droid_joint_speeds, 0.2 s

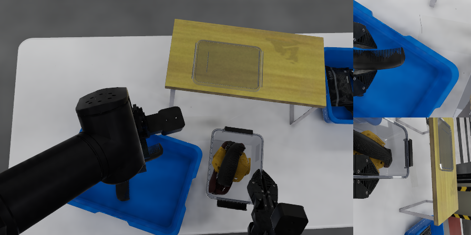R joints -1 -14 49 -120 -41 28 -73, 406 -19 128, 81 -8 -57, -13 -99 -5, 4. L joints -102 48 -124 -96 46 51 -39, 463 277 87, 1 0 -100, -96 -26 -1, 38. Camera 294 210 869, 33 -4 -94, 0 -100 4

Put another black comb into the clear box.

[0.00, 0.00, 0.00, 0.00, 0.00, 0.00, 0.00, 1.00, 0.05, 0.02, 0.06, 0.00, -0.06, 0.03, -0.03, 0.75]
